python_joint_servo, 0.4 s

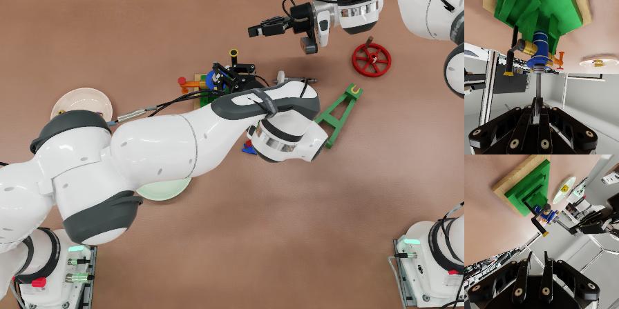R joints 10 44 14 -91 85 114 89, 602 -45 199, -13 97 -19, -76 3 65, 31. L joints -74 48 5 -80 66 80 42, 459 54 228, 72 67 -16, -69 71 -12, 11. Camera -66 13 1039, 33 1 -94, -2 -100 -2
right.servo_j([0.172, 0.775, 0.246, -1.585, 1.476, 1.984, 1.545])
right.gripper.move(0.031)
left.servo_j([-1.296, 0.846, 0.095, -1.398, 1.149, 1.399, 0.724])
left.gripper.move(0.011)

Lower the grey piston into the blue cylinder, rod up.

right.gripper.move(0.030)
left.servo_j([-1.317, 0.852, 0.104, -1.428, 1.178, 1.380, 0.672])
left.gripper.move(0.000)
